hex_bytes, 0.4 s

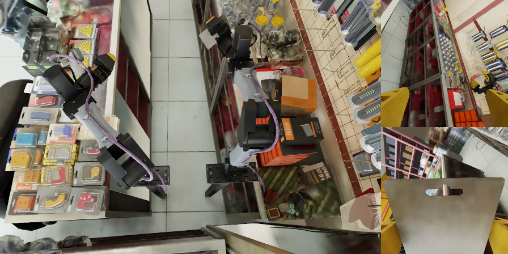R 116 719 663, -40 25 88, 48 88 -3, 90. L -272 693 492, 42 19 89, 59 -80 -11, 92. Camera 994, 2 94 35, 100 -3 0

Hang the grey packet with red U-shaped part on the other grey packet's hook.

8949C472D3F081A4FF2719014DB37CBE8A958B300B
